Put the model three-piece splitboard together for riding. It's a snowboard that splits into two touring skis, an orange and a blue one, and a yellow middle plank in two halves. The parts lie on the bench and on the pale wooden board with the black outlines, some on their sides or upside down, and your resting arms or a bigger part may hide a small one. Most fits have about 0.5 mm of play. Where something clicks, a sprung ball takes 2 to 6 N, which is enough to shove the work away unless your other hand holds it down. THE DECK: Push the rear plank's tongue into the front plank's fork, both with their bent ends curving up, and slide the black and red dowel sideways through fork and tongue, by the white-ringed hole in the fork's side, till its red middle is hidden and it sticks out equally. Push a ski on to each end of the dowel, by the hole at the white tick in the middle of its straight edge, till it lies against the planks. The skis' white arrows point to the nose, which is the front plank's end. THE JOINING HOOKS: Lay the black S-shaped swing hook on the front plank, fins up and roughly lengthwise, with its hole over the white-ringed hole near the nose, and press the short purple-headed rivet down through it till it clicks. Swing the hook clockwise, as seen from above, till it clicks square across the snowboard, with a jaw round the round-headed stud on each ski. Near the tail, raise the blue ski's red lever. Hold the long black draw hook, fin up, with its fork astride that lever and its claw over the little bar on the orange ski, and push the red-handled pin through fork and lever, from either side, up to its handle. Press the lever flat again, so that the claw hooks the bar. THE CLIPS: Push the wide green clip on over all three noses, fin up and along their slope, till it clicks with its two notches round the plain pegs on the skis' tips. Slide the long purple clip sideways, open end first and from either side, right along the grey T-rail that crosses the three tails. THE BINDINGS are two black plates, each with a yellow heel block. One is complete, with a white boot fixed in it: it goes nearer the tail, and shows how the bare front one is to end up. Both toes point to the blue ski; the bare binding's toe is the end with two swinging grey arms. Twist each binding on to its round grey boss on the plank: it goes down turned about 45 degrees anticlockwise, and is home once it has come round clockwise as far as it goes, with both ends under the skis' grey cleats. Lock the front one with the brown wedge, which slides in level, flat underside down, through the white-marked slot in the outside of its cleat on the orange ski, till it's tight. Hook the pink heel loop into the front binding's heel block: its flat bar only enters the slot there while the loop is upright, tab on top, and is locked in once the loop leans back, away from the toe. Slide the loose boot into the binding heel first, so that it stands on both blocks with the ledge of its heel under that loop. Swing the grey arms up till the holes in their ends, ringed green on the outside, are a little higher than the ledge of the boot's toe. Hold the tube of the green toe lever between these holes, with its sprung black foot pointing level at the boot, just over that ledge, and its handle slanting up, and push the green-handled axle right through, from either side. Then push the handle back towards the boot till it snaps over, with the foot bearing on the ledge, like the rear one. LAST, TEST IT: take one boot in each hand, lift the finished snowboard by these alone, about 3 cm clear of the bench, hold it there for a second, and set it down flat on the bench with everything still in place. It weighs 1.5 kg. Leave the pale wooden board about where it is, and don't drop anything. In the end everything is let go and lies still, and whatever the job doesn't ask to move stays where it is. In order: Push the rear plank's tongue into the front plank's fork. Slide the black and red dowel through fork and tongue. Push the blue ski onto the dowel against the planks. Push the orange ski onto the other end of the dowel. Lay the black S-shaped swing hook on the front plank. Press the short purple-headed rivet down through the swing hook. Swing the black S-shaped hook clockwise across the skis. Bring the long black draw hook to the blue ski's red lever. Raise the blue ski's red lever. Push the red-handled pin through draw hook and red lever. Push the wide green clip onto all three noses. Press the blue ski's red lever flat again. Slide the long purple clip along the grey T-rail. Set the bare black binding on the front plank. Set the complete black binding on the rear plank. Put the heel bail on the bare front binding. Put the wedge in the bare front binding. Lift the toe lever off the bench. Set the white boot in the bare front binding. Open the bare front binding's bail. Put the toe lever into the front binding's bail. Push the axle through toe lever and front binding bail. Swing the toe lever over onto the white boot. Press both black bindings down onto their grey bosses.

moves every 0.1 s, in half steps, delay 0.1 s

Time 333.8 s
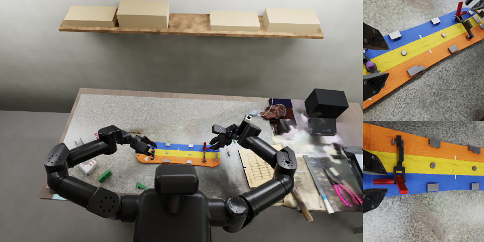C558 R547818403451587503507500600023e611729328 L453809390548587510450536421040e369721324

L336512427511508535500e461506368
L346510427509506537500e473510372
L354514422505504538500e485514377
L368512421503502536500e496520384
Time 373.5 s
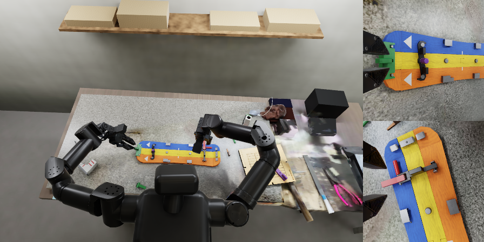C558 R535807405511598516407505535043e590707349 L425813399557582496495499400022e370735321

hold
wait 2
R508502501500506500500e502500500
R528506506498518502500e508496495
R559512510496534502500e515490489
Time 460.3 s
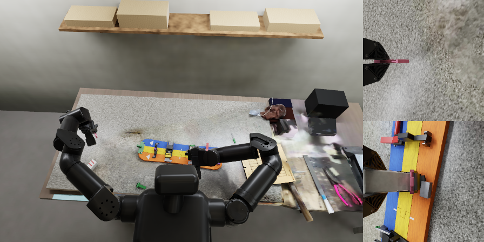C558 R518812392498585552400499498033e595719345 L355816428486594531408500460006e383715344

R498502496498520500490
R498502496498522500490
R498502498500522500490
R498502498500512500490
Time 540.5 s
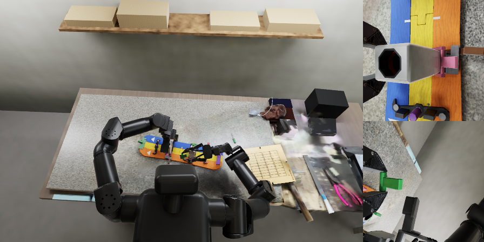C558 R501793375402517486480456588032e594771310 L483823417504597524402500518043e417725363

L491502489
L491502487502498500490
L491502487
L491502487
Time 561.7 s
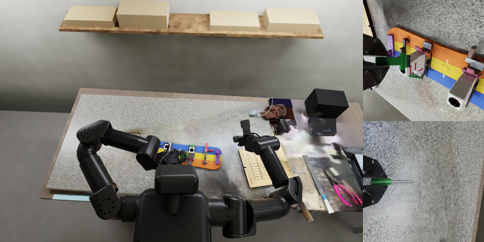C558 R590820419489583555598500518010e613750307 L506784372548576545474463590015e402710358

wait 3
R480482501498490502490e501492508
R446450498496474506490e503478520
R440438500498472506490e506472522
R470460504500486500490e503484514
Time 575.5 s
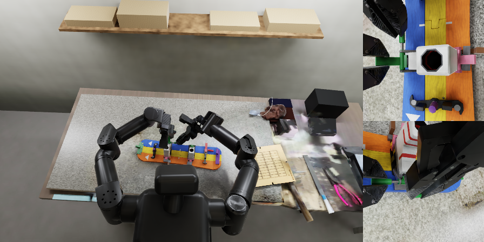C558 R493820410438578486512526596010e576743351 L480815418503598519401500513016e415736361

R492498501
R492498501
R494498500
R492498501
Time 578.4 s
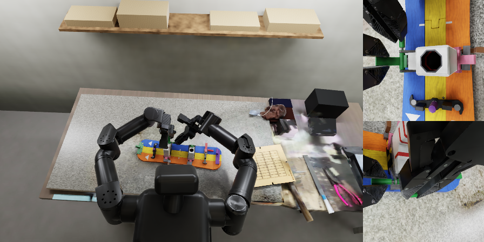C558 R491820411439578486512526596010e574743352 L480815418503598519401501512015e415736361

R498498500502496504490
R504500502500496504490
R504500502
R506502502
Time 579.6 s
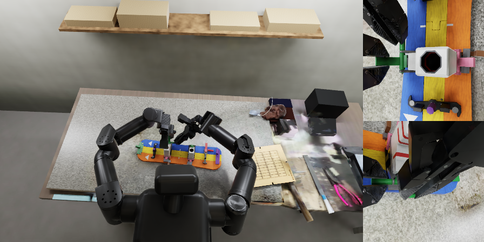C558 R490820411437576485508526596010e573744352 L480815418503598519400501510015e414737360

hold
R496498500
R494498500
R494496502
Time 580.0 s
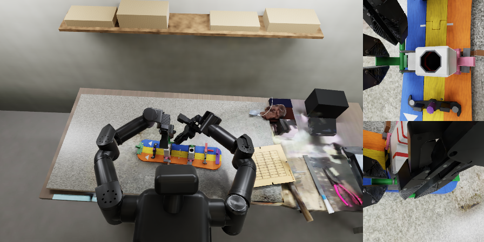C558 R490820411437576485509526596010e573744352 L480815418503598519400501510015e414737360

R494496502
R496496500
R496496500
R496496500
R496496500
R496496500
R496496500
R496496500
R496496500
R496496500
R496496500
R496498500
R496498500
R496496500 L502496498514500497490
R496496500 L500494494528500496490
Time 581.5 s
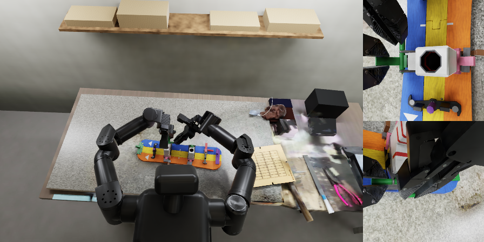C558 R490820411438577485509526596010e572744352 L479815418503598521400501510015e413737359

R496496498 L499492488532502496490
R496496498 L499492488532502496490
R496496498 L499492486532500496490
R496496498 L499492484532500496490
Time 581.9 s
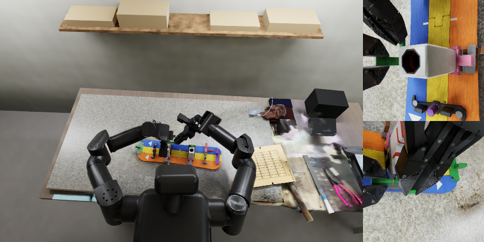C558 R490820411438577485509526596010e572743352 L479813417505590543401500510015e403741354

R496496498 L501494482532502496490
R498498498 L501494482532502496490
R498498498 L501498486518502497514
L501500492504500498511
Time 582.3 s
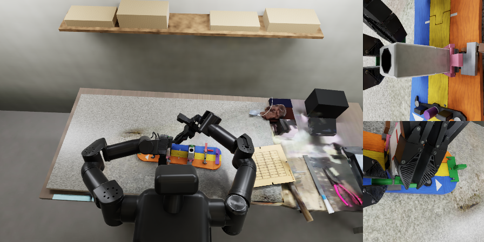C558 R489819411437577485509526596010e573743352 L479812415507579561401500511016e396746347

L502500496500500500509
hold
L496498504
L494500504
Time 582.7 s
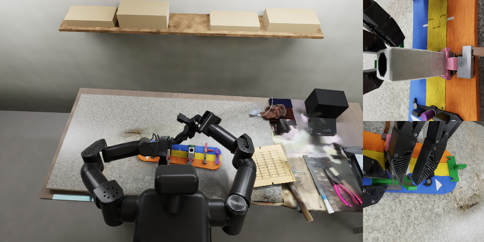C558 R489819411437577485509526596010e573743352 L480812413508579561401501512025e396747347

L494500504
L495500514490498503500
L494500525478498504500
L495486542478496504500
L495482546478496504500
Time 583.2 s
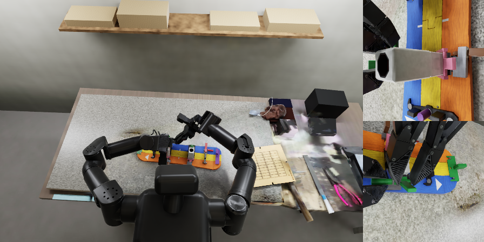C558 R489819411437577486509525596010e573743352 L480814413507586551401501512025e399744350

L497486544478496506500
L497486544478496506500
L497488540476496506500
L495490540476496506500
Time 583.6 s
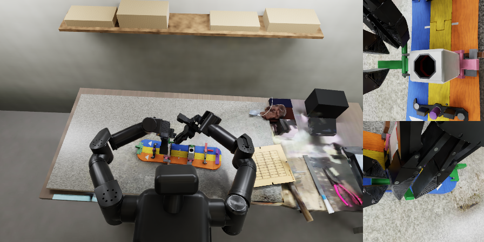C558 R489819411437577485509526596010e573743352 L481813419505594533401501511025e408739357

L494492530488496505482
L495492520500496502482
L492498507502498502487
L490500507
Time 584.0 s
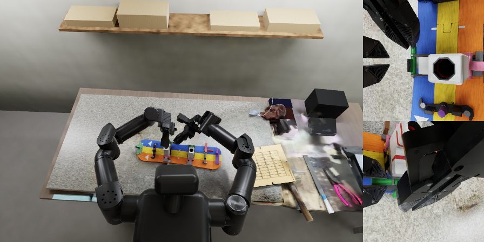C558 R489819411437576485509526596010e573743352 L481812422504597525400501509006e415736361

L490500507
L490500507
L488500507
L488502507
L490498499
L491496493
L491496487
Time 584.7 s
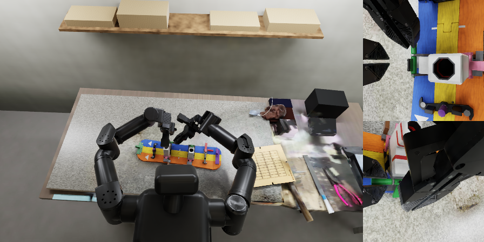C558 R489819411437576485509526596010e573743352 L481812422503597525400501509005e415736361

L491496487
R500502500500500502524 L492498495
R500500500500500502524 L492498501
R504502500498500500520 L492498505
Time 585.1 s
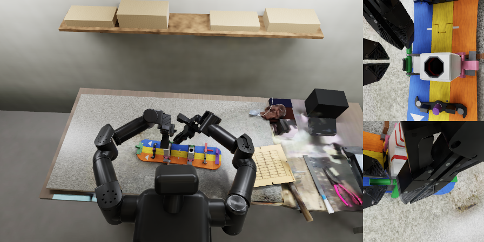C558 R488819411436576485508525596019e573743352 L481811419503597525400501509005e413736360

R508506499498500498508 L492498505
R508506499 L494500504
R510506499 L494500504
R510506499 L494498504
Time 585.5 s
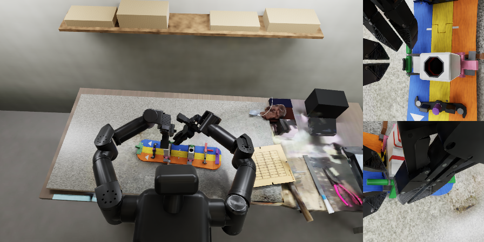C558 R488818411436575485507525596033e573743352 L481811419503597525400501509005e412736360

R510506499 L494498504
R516500501 L494498498
R520492503 L493496492
R520484505 L491494487
R518482505 L491494487
R512490503 L492496495
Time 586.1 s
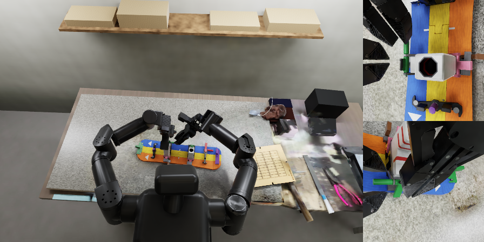C558 R491817411437576485507526596033e574742352 L481810417503597525400501509005e411736359

R506494502 L492496495
R504496500 L491496491
R504496500 L491496489
R504498500 L491496489
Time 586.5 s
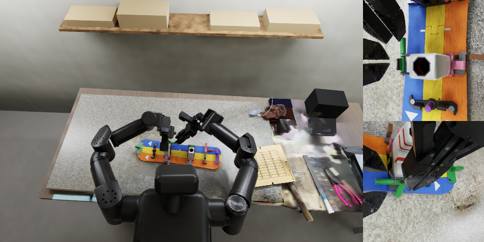C558 R492815411437576485507526596033e575742352 L480810414503597525400501509005e409737358

R504498500 L492496495
R504498502 L494498494
R504496502 L493498492
R504498502 L491498493
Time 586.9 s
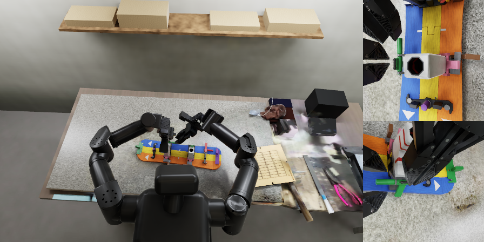C558 R492815411437576485507526596033e575741352 L480809412503597525400501509005e407737357

R504498502 L492500495
R506498500 L492500495
R506498502 L494500494
R504498502 L492500497
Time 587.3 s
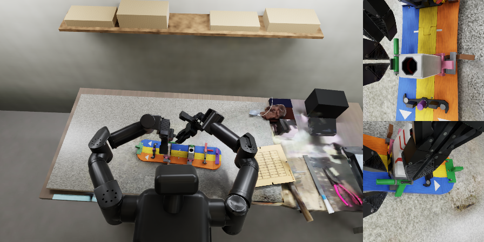C558 R492815412437576485507526596033e575741352 L480809410503597525400501509005e406738357

R504498500 L492500499
R504498500 L492500499
R504498500 L494500498
L494500498
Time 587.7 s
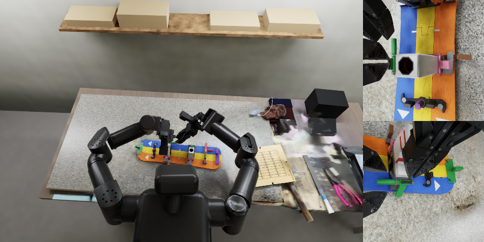C558 R493814412437576485507526596033e576741352 L480809409503597525400501509005e405738356

L492500499
L492500499
L492500501
R502500500 L492498503
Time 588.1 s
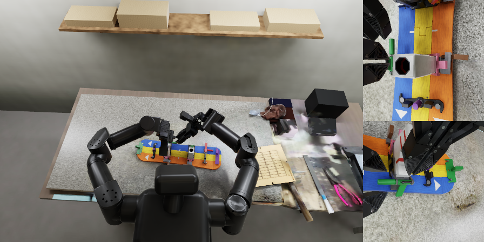C558 R493814412437576485508526596033e576741352 L480810408503597525400501509005e405738356

R502498502 L492498503
L494498500
L494500498
L492500499
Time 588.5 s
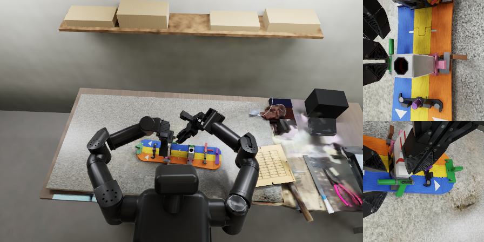C558 R493814412437576484507526596033e576741352 L480809407503597525400501509005e404738356

L492500499
L492500501
L492500503
L492500505
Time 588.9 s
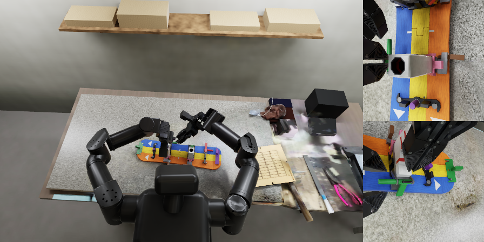C558 R493814412437576485508526596033e576741352 L480810406503597525400501509005e404739355

L494498504
L494498504
L496498502
L496500502
L496500502
L494500502
L494500504
L496500504
L496498502
L496498502
L496498504
L496500504
R498508498501504510496 L497502514
R496516496501506518500 L498506526498500500500
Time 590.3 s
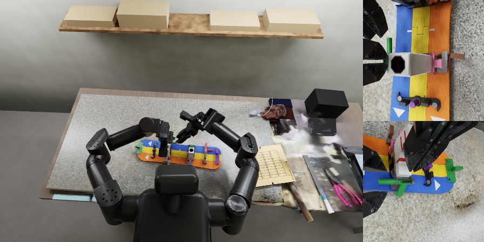C558 R493814412436575485508526596033e576742351 L479810407503597525400500509005e404739355

R499528490499506520493 L500506532496500500507
R493528490499506518495 L500506530496498502507
R498520494499504510500 L501502520498498502505
R496516494 L501502518500500500506
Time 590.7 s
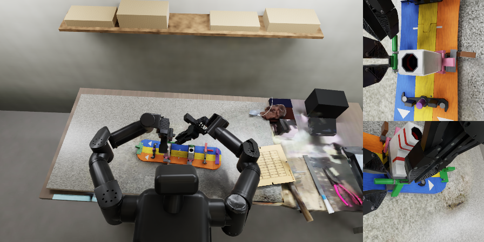C558 R491818411426566488508526596027e578747348 L479811412502597522400500508010e408738358

R490512499 L500504522498500500505
R488514497 L497504520
R494510496 L501504518
R498508498 L501508516498500500500
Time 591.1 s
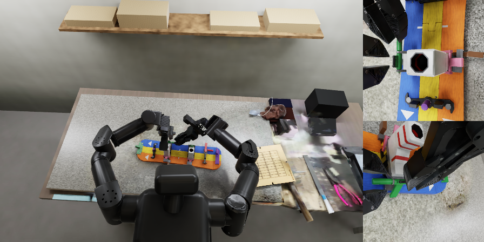C558 R490819411426566488507526596026e577748348 L479812415502598521400500508014e411737359

R498506498 L499508516
R498506498 L499504512
R500506498500502500473 L499506508
R502506498500502500473 L498510506498500502500
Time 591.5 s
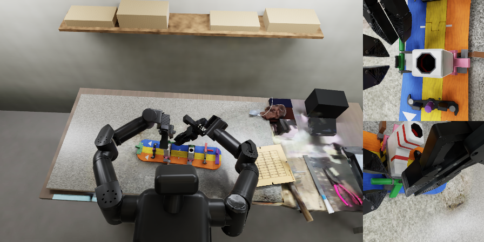C558 R489820411426566488508526596022e577749348 L479814417502598520400501508015e413737360

R502504496500500500482 L498512504
R500502498500500500490 L500510504
R500502498500500500490 L500508504
R500502498500500500490 L498508504
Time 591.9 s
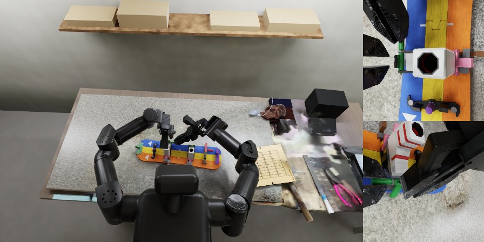C558 R490820411425566489508526596010e577749348 L479816418502598519400500508015e414737360

L498508502
L498508502498500500500
L500508500
R500504500 L498508502
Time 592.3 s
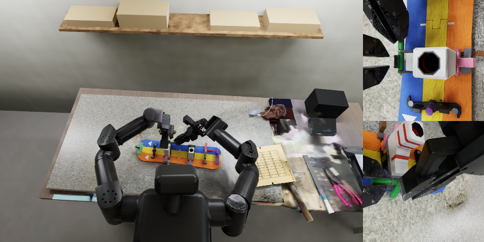C558 R489820411425566489508526596010e577749348 L479817418502598518400501508015e415737360

L500508502
L498508500
L498506500
L498506500498500502500
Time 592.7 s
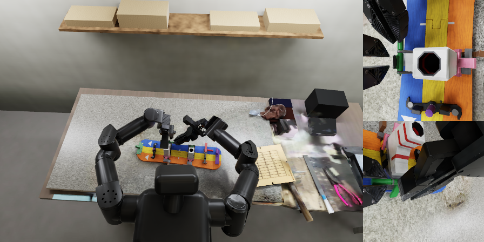C558 R489820411425566489508525596010e577749348 L479818418502598518400501508015e416738360

L498508502
L500506502
R502502500 L498504502
L498504502
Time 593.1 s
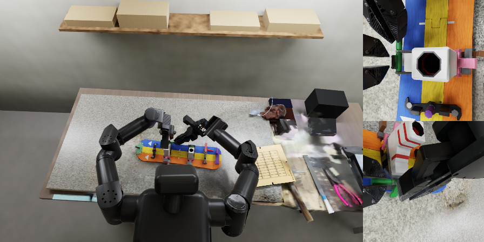C558 R489820411425566489508526596010e577749348 L479819418502598517400500508015e417738361

R500504500
R500504502
hold
hold
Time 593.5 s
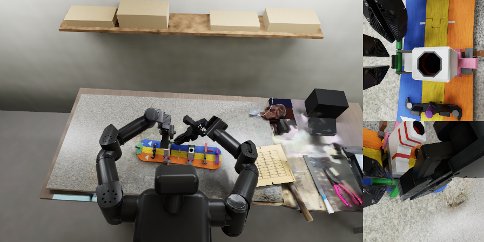C558 R490821411425566489508526596010e577749348 L479819419501598517400500508015e417738361

hold
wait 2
L500500500500500500505
L500500500500500500505
hold
